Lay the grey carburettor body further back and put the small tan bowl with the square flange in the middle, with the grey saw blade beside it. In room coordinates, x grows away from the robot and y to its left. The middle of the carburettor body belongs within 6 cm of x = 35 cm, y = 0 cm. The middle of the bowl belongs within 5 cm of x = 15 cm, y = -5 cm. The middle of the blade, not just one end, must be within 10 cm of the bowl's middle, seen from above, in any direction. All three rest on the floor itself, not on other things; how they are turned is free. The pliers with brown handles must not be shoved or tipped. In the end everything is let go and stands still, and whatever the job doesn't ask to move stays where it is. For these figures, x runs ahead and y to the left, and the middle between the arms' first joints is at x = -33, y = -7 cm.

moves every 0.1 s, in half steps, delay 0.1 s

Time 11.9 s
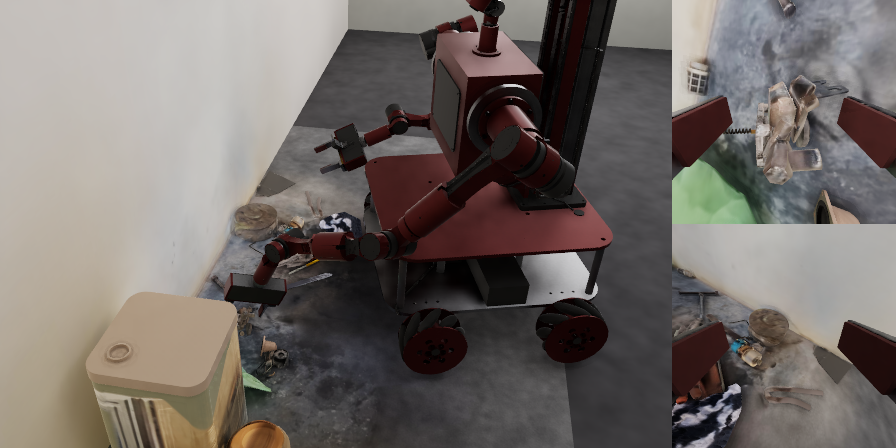C534 R490770752409539491478470593092e631747787 L439819618464591522593532520090e531725567

L546452444478506482492
L558486422474506477487
L566518408472506475488e508510483
L557522417476506477489e511514493
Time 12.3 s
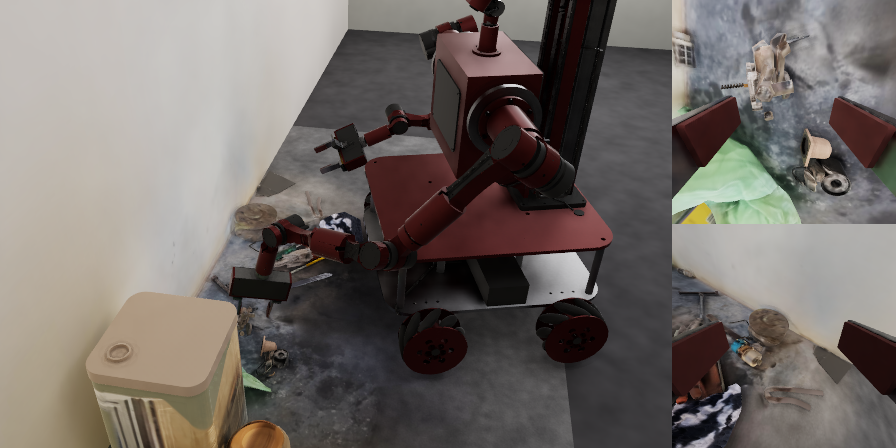C534 R490770752409539491478470593092e631747787 L451815602481598505598518510074e531726560

L549520433480504482491
L533512455485502488494
L519508468491502491500
L510504485496502496500
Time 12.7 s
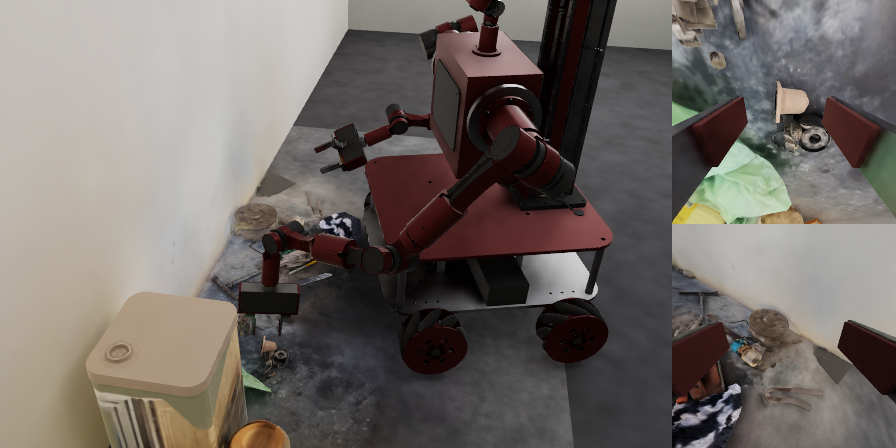C534 R490770752409539491478470593092e631747787 L459818591492599494599509506063e532728558

hold
hold
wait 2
L500518500502502500500
L500538500504504502500
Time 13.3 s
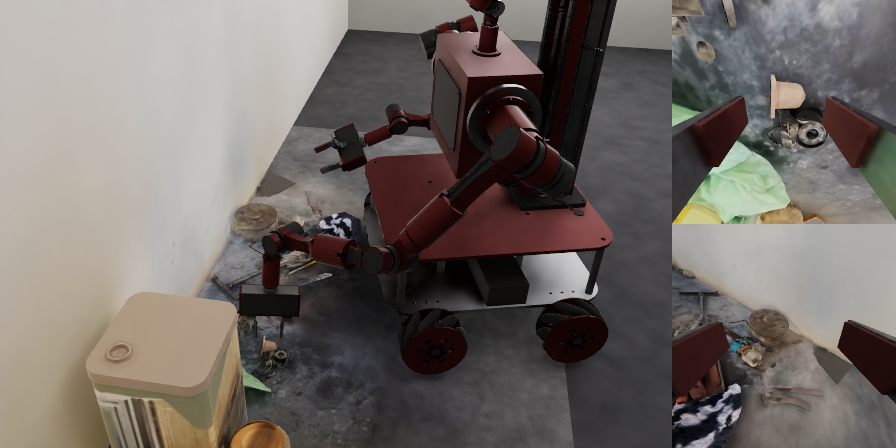C534 R490770752409539491478470593092e631747787 L459820591491599495599509504063e532728559

L500548500504504502500
L500552500504504500500
L500540502504504500500
L500530502504504502500
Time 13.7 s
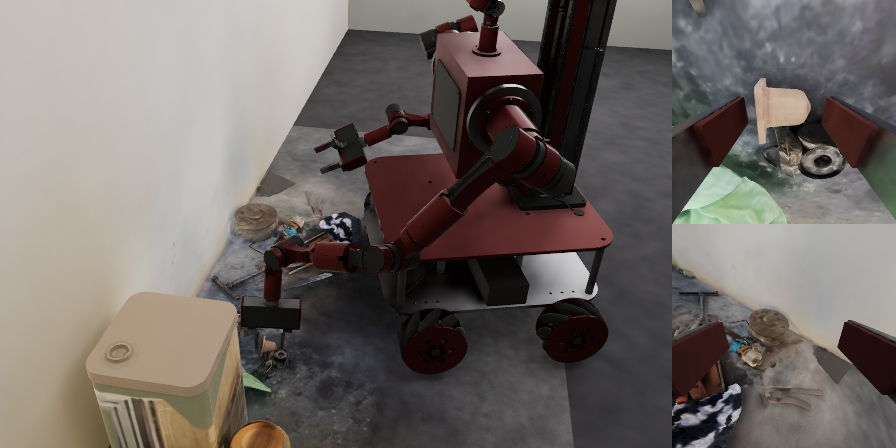C534 R490770752409539491478470593092e631747787 L459830591490599498599510501063e533728561

L498516500
hold
L500500500500500500495
L500500500500500500495
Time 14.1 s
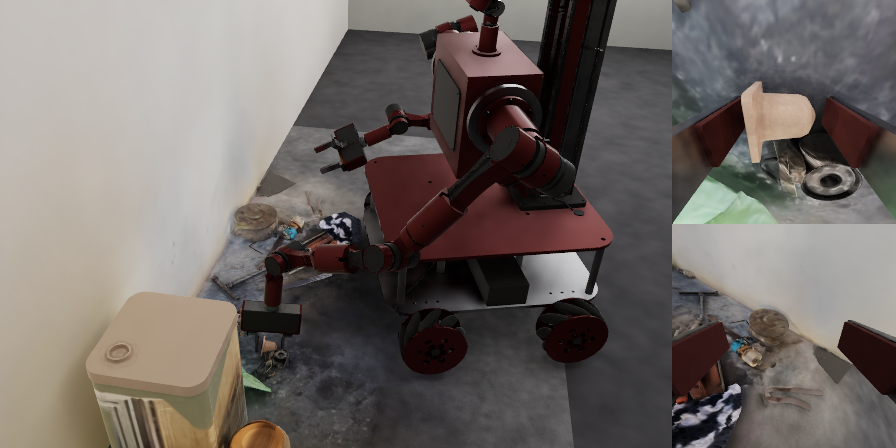C534 R490770752409539491478470593092e631747787 L459831590490599498599510501060e533728561

L500500500500500500489
L500500500500500500495
L500500500500500500489
L500500500500500500495
